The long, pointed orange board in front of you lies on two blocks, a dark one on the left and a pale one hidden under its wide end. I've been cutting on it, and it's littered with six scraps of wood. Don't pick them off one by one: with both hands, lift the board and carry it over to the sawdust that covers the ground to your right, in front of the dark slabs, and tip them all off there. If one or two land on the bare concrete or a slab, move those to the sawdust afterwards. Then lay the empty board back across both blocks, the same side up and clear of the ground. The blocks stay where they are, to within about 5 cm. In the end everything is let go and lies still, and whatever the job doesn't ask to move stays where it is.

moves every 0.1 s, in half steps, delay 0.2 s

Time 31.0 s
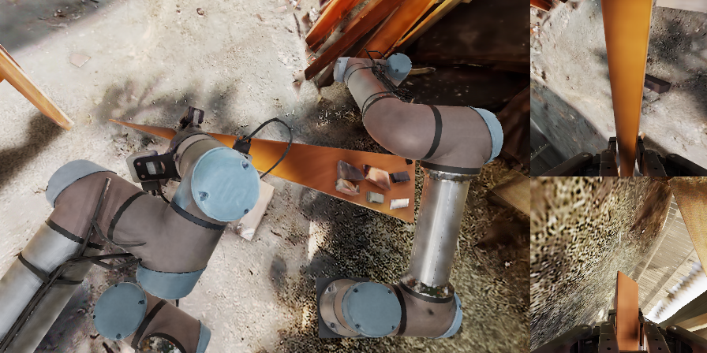C568 R625723350521512403546411499025 L463636326460571559472551419025

R507498499499496507490 L528464480500494506490
R507498499499496507490 L528464480500494506490
R507498499499496507490 L528464480500494506490
R507498499499496507490 L528464480500496506490
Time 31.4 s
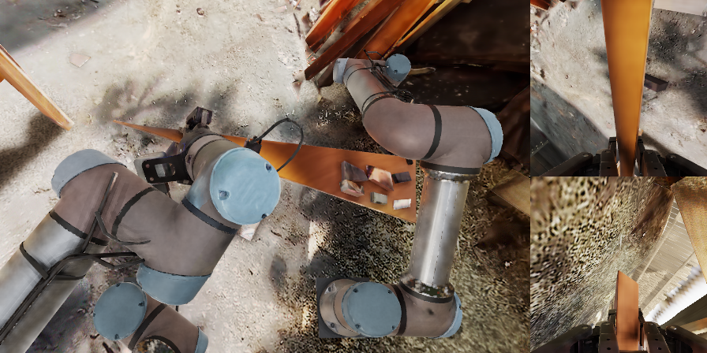C568 R625724350523513403549413500025 L466633323457570557473550418025

R507498499499496504490 L528464480500496506490
R507498499499496504490 L528464483500496506490
R506498500497496506490 L528462483500496506490
R504498499499494507490 L528462486499496507490
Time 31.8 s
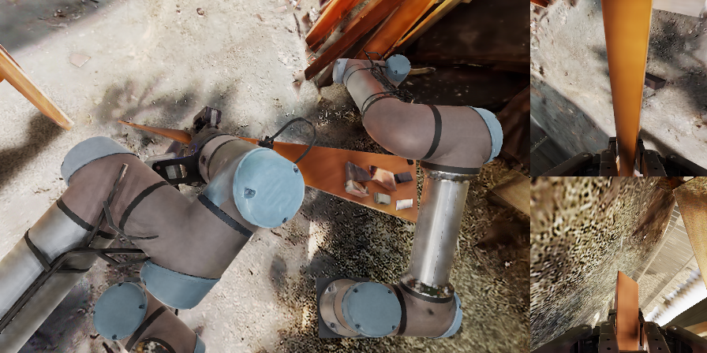C568 R626724350524512404551414501025 L470629320454569556473549417025

R504498499499494507490 L528460486499496507490
R504498499499496507490 L530460487499496507490
R504496499499496507490 L530460487499496507490
R504498499499496507490 L530460487499496507490
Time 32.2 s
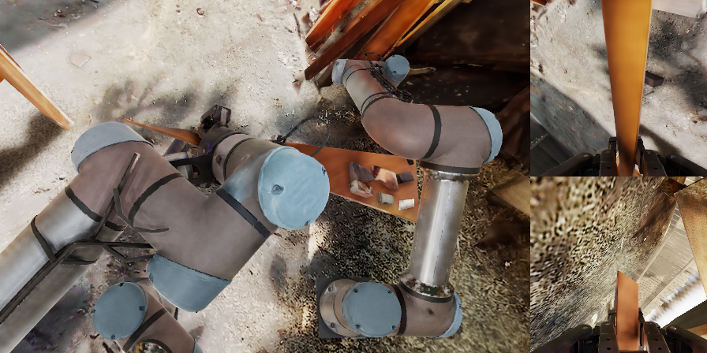C568 R626724350525512404553415503025 L474624319452568555473548416025

R504498499499496507490 L528462489500496506490
R504498499499496507490 L527462490500496506490
R503498500499496507490 L528462492500498506490
R503498500499496507490 L530460493499498507490
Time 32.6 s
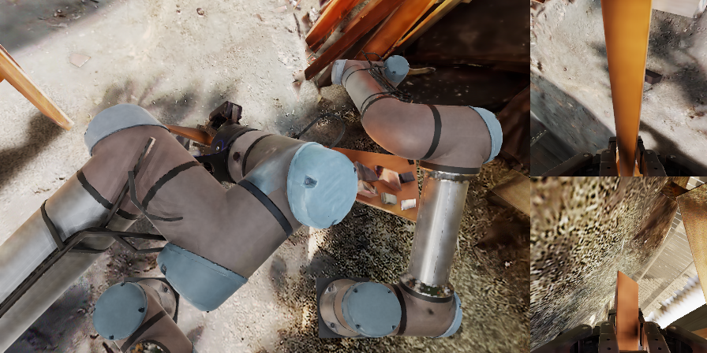C568 R627724350526513404555417504025 L477620317449567553473546416025

R503500500499498507490 L530460493499498507490
R501500499499498507490 L531460495499498507490
R501500499497498506490 L531460495499496507490
R501500499497498506490 L530460496499496507490
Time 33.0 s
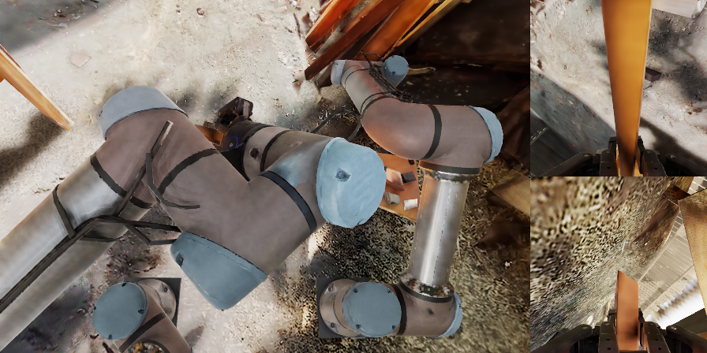C568 R627724350527513405558419506025 L481615316446566553472545415025

R500500500497498506490 L528462495499496507490
L521470496
L520472497
R500500500499498504490 L520474500500498506490
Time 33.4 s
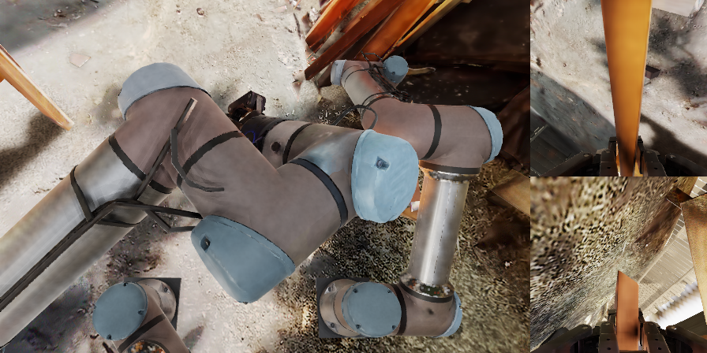C568 R627724350528513405560420507025 L485611315444565551472544414025

L520474500
R500500500499498504490 L518474502
L518476502499500504490
R500500500499500504490 L517478503
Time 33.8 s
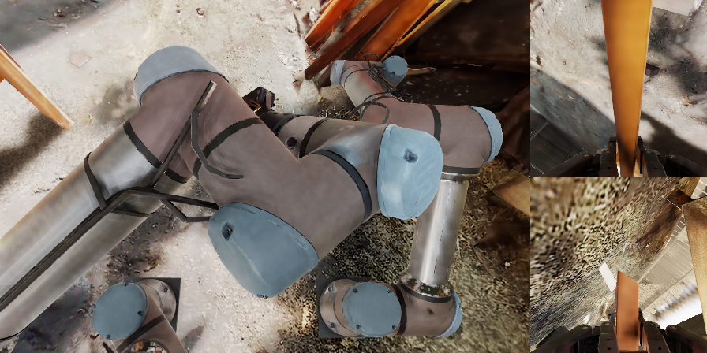C568 R627724350528513405561422508025 L487608315442564551472543414025

L516480502499500504490
L514482500
R500500500500500503490 L513484502
L511484500
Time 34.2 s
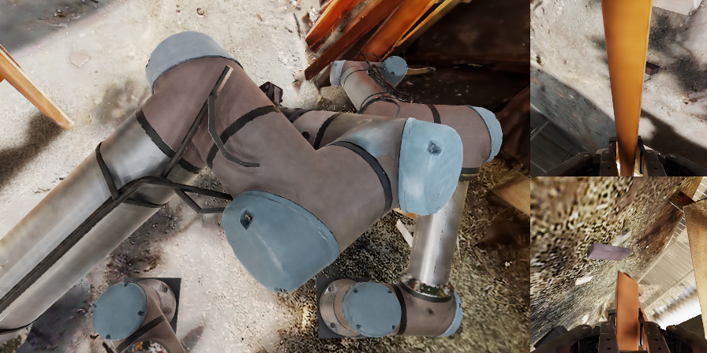C568 R627724350529512405563423509025 L489606315441563550471542414025

L510486501500498503490
L510488501
R500500500500500503490 L508488500
L507490501
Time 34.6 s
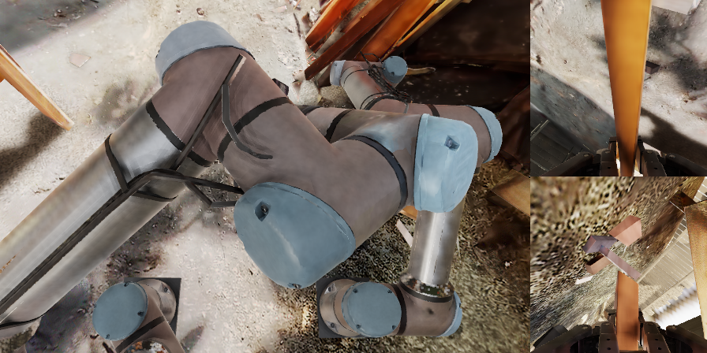C568 R627724350529512405564423509025 L491604315440563550471541414024

L507490501
L507492501
L504492501
L504492501500500500490
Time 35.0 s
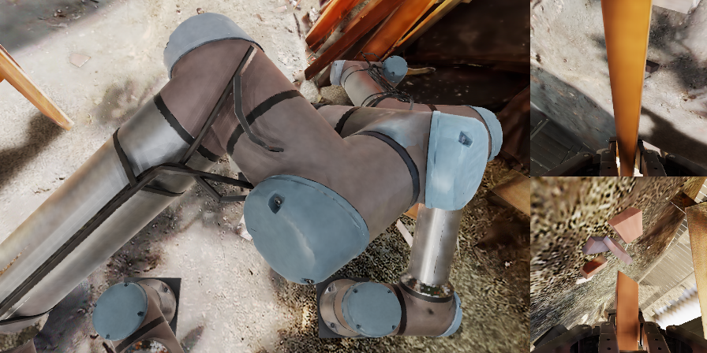C568 R627724350528513405564424509025 L492603315439562550471541414024

L504492501
R500500500499498501490 L504492501499500501490
L506492500
L506492500
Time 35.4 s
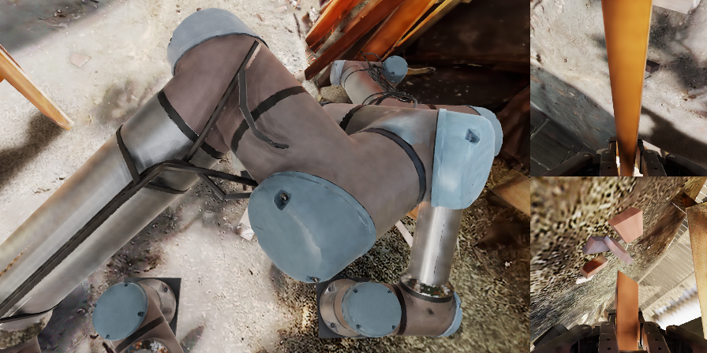C568 R627724350528513405565424509025 L492602315439562550471541414024

L506492500
L504494501500498503490
L504494501
L503494500
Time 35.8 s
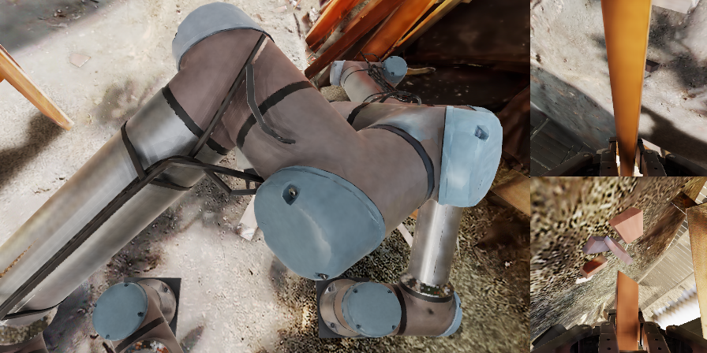C568 R627724350529513405565424510025 L493601315439562549471540413024

L501496501
hold
hold
hold
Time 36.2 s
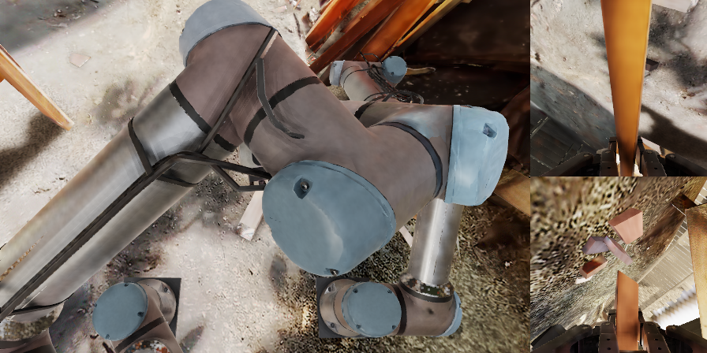C568 R627724351529513405565425510025 L493601315438561549471540413024

hold
R496500499 L489504506500502497490
R492500497501504499490 L479510507
R487500496 L469514511501504496490
R486498494501504496490 L462518512501504496490
R486498494501506496490 L459520512501506496490
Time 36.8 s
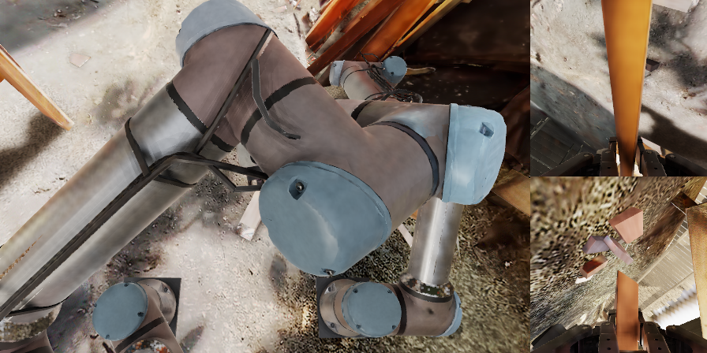C568 R627724350529512405565424510025 L492601316439562550470540413024

R486498494501506496490 L457522514501506496490
R484496496501506496490 L456522512500506494490
R484496496501504496490 L456524512500506494490
R487496496 L465518510
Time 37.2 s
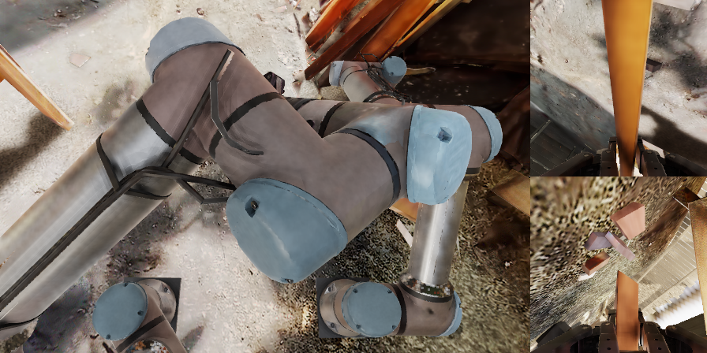C568 R625724349526512404564423508025 L488604318441562551469542414024

R487496496501504496490 L465520510
R487498496 L465520512501504496490
R487498496501504496490 L462522512501504496490
R486498494501504496490 L459524515501504496490
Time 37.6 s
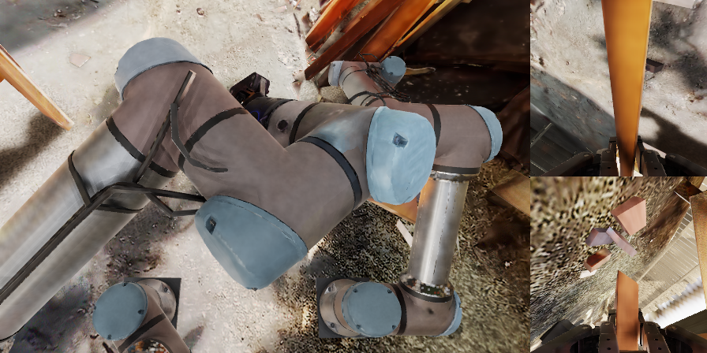C568 R623724349525512404562422506025 L483606319443563553468542415024

R484498496501504496490 L459524515500504494490
R484498496501504496490 L459524515500504494490
R484498496501506496490 L459524515500506494490
R484498496503506494490 L459524515500506494490
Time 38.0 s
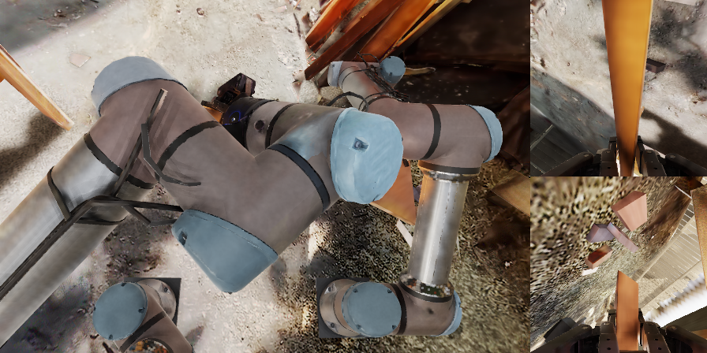C568 R621723348524512404561421505025 L478608321445564554468543416024

R489498497501504496490 L467520512501504496490
R489498497501504496490 L467522512501504496490
R489498497501504496490 L466522514
R489498497501504496490 L465524515501504496490
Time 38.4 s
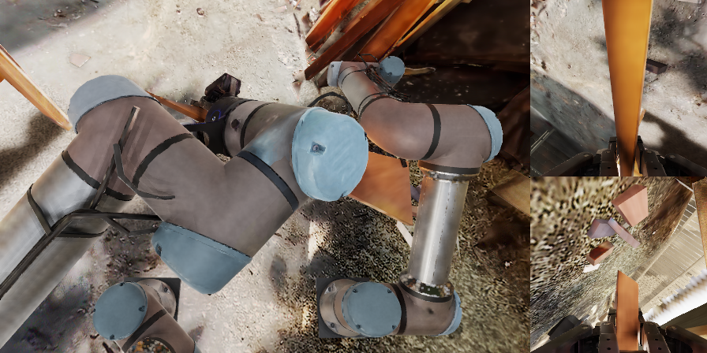C568 R620723348522512403560420503025 L474611323448565555467544417024

R486498497500504494490 L462524518500504494490
R486496497500504494490 L462524518500506494490
R484496496500504494490 L460526520500506494490
R484496496500504494490 L462526518500506494490
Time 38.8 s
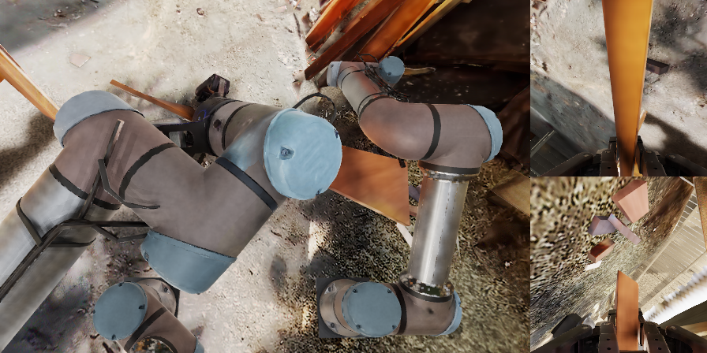C568 R618723347520512403558419502025 L470614325450566556466545417024

R486496494501506496490 L462526518500506494490
R489498497 L469520514
R489498497501504496490 L470522515
R489498497 L469522517501504496490
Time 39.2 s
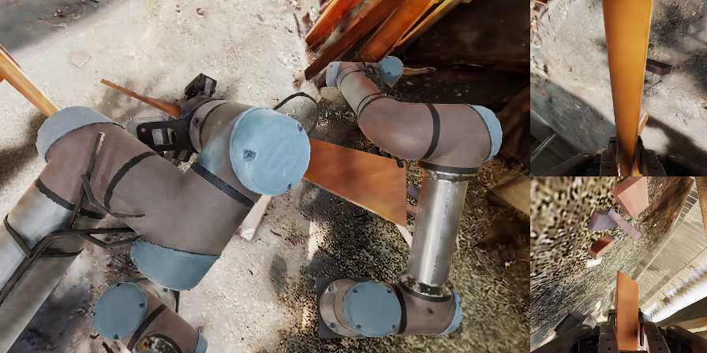C568 R616723347518512402556417501025 L465616327453567557466546418024

R489498497501504496490 L467524518501504496490
R486498497501504496490 L466526520500506494490
R486498497501504496490 L464526521500506494490
R486498497500504494490 L464526521500506494490
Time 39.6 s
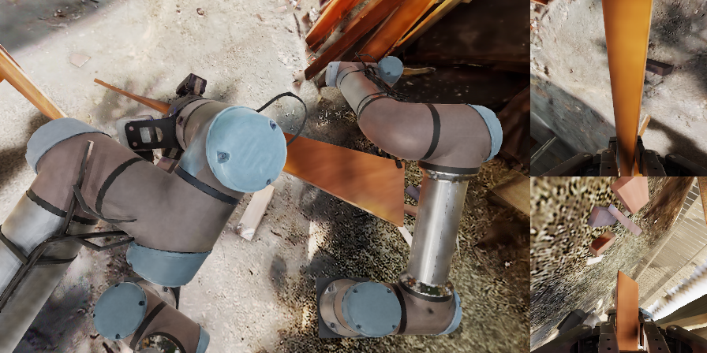C568 R615722346517512402555417499025 L462619329455567558465547419024

R486498497500504494490 L463528522500506494490
R486498497500506494490 L463528522500506494490
R489498497501504496490 L472522517
R489498497501504496490 L472522517
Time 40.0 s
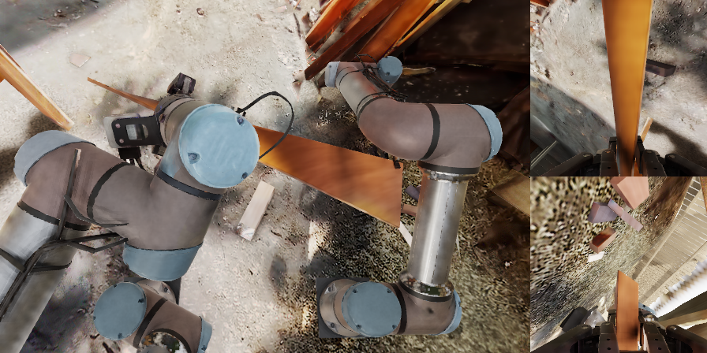C568 R613722346515511402553415498025 L457622332458569559464547420024

R489498497501504496490 L472522517501504496490
R487498498501504496490 L469524520
R486498497501504496490 L469526522501504496490
R484498498501504496490 L467528524500506494490
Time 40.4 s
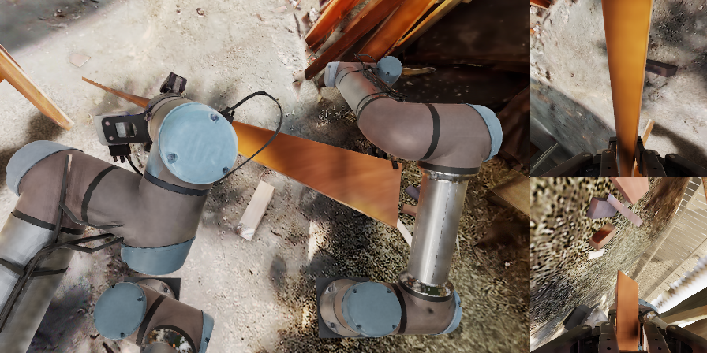C568 R611722345513511402552414497025 L454624334460569560464548420024

R486498497500504494490 L466528525500506494490
R484500498500506494490 L466528525500506494490
R484500498500506494490 L467528524500506494490
R489498497501504496490 L473522518501504496490
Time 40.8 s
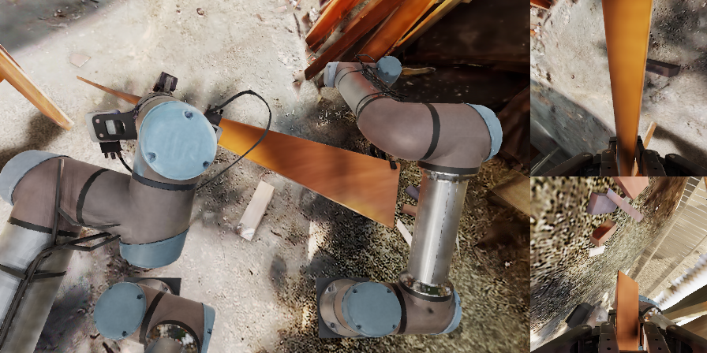C568 R610722345512511401550413496025 L450627337463570561463549421024

R489498497501504496490 L474522520501504496490
R489498497 L474524520501504496490
R487498498501504496490 L472526522501504496490
R486500500501504496490 L470528524500506494490
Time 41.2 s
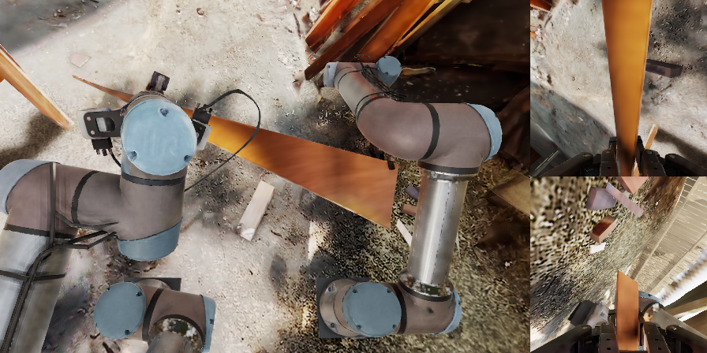C568 R608721345510511401548412495025 L446630339465570562463550422024

R486500500500504494490 L469528525500506494490
R484500498500504494490 L469528525500506494490
R484498498500504494490 L469528525500506494490
R486498497500504494490 L470528527500506494490
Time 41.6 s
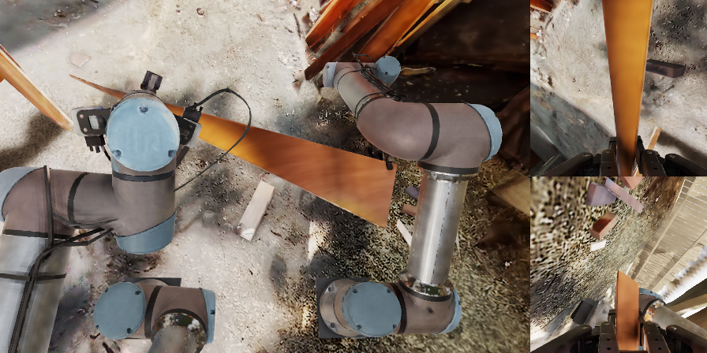C568 R606721345508511401546411494025 L443633342468571562462551423024

R489498497 L476522521
R489498497500504497490 L476524521
R487498498500504497490 L477524522501504496490
R487498498501504496490 L476526524501504496490
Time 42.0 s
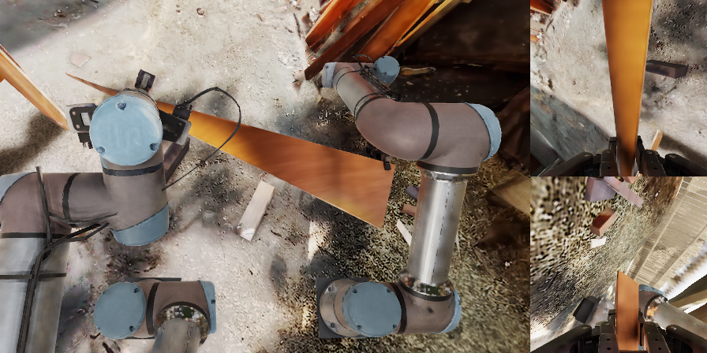C568 R604721344507511401544410493025 L439636345470572563462551423024

R487498498500506494490 L473528527500504494490
R486498500500506494490 L473530527500506494490
R484500498500506494490 L472530528500506494490
R484498498500504494490 L472530528500506494490
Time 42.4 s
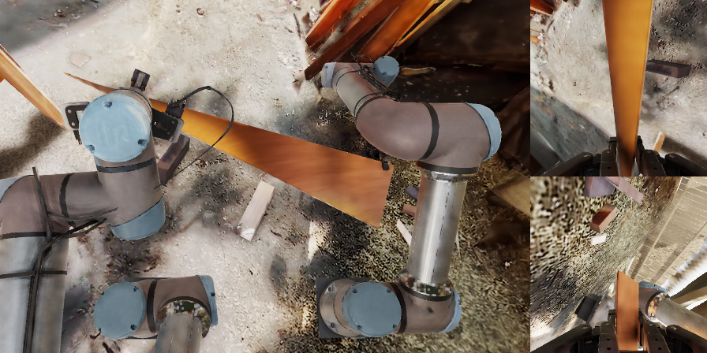C568 R603721344505511401542410492025 L436639348473572563461552424024

R484500498500504494490 L472530528500506494490
R487500498 L477526522
R489498500 L477526522
R489498500500504497490 L479526524500504497490
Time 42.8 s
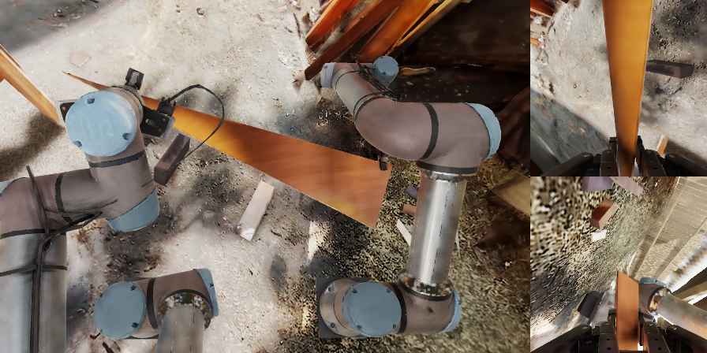C568 R601721344503511401540409491025 L433643351476573564461553425024

R487498498500504497490 L477528525500504497490
R486498500499506496490 L476530527500506494490
R484498498500506494490 L474530528500506494490
R484498498500506494490 L474532528500506494490
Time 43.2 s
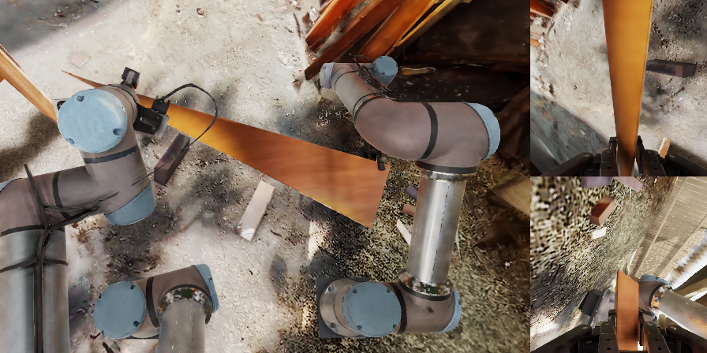C568 R600721344502511401539408491025 L430646354478573564460553425024

R484500498500504494490 L474532528500506494490
R484500498500504494490 L474532528500506494490
R487500498 L480526522500504497490
R487500498 L481526524501504496490
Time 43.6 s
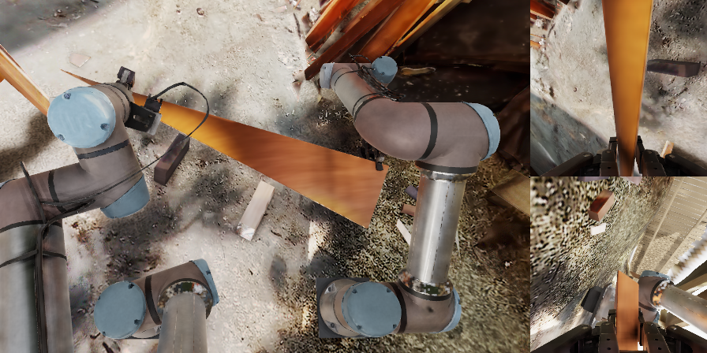C568 R598721344500510401536407490025 L427649358481574565460554426024

R487500498500504497490 L480526525501504496490
R486500500500504497490 L479528527500506494490
R486500500500504494490 L477530528500506494490
R483500500500504494490 L477530528500506494490
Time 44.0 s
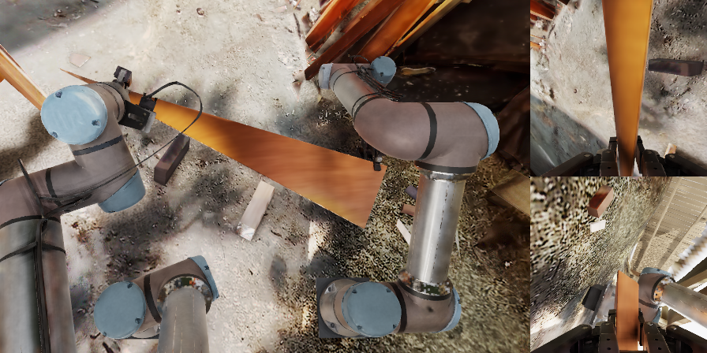C568 R596721344498510401535407490025 L424652361483574565460555427024

R483500500500504494490 L476532530499506496490
R483500500500506494490 L476532530499506496490
R484500498500506494490 L476532530500506494490
R487500498 L481526524499504496490
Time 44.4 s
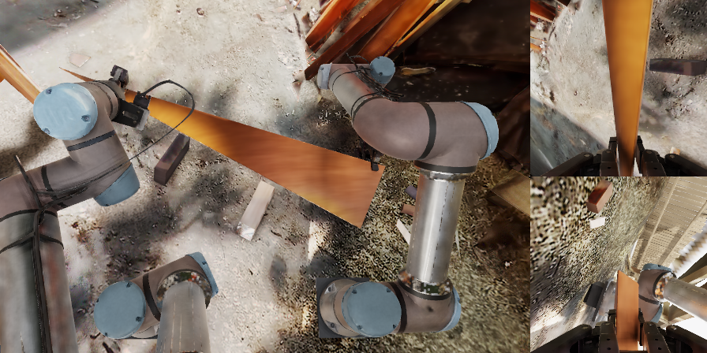C568 R594721343497510401532406490025 L421656364486575565459556427024

R487500498 L483526523500504494490
R486500500500504497490 L481526524
R484500498 L480530525500504494490
R483500500500504497490 L479532527500506494490
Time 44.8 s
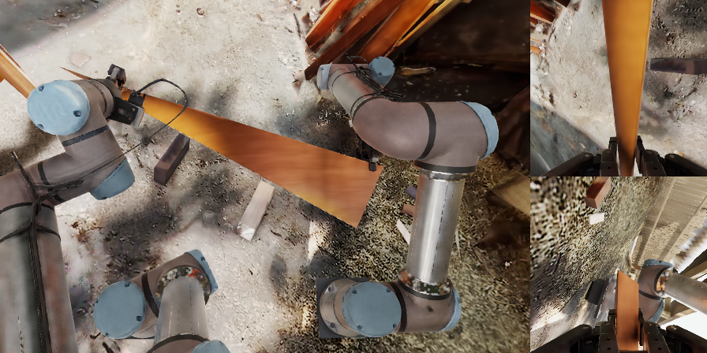C568 R592721343495510401530405489025 L419659367489575565459556428024

R482500498500504494490 L479532530500506494490
R482500498500504494490 L479534530500506494490
R482502498500504494490 L479534530499506496490
R482502498500504494490 L479534530499506496490
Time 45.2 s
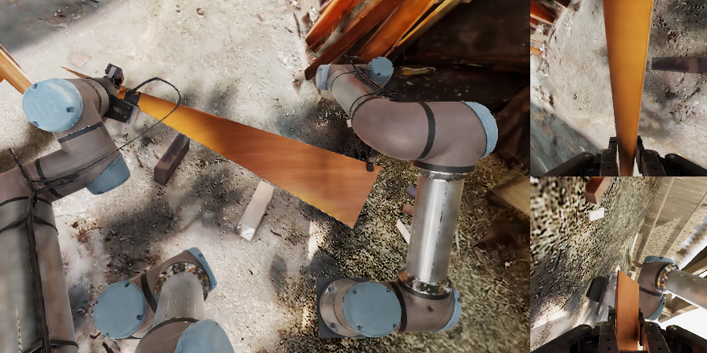C568 R590721343493510401529405489025 L416663370491576565459557429024

R484502498 L483526523
R484500498500504497490 L483526523500504497490
R483500497500504497490 L484524524501504496490
R480500497500506497490 L481526527501506496490
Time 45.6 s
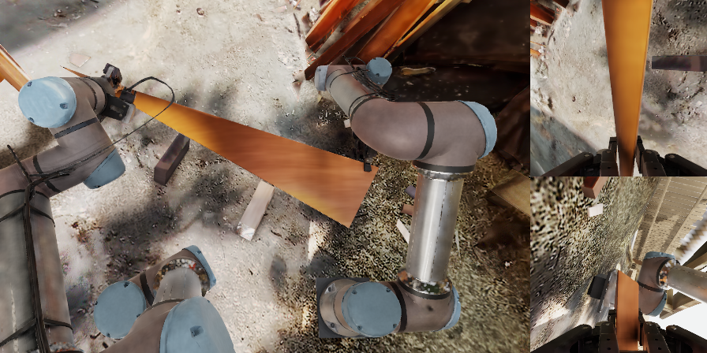C568 R588721343492509401526404489025 L413666374494576564459557429024

R480500497499506496490 L480530528500506494490
R479502496499506496490 L479532530500506494490
R479502496500506494490 L479532530500506494490
R479502496500506494490 L479532530500506494490
